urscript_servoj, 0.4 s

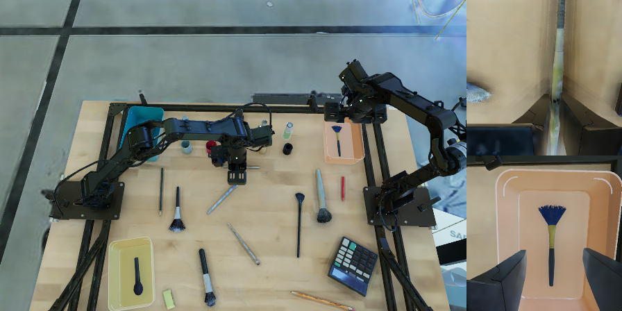R joints -62 86 60 -56 4 28, 258 -342 116, 16 -1 -99, -2 -100 0, 43. L joints 18 135 105 -58 0 -162, 133 15 18, 0 -4 -100, 100 0 0, 6. Camera -297 22 1046, 41 1 -91, 2 -100 0
servoj([-1.0810, 1.4990, 1.0550, -0.9725, 0.0772, 0.4834]) # right
rq_move(119) # right
servoj([0.3149, 2.3503, 1.8353, -1.0127, 0.0065, -2.8298]) # left
rq_move(235) # left

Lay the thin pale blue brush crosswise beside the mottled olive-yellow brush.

rq_move(116) # right
servoj([0.3143, 2.3531, 1.8330, -1.0091, 0.0065, -2.8251]) # left
rq_move(202) # left
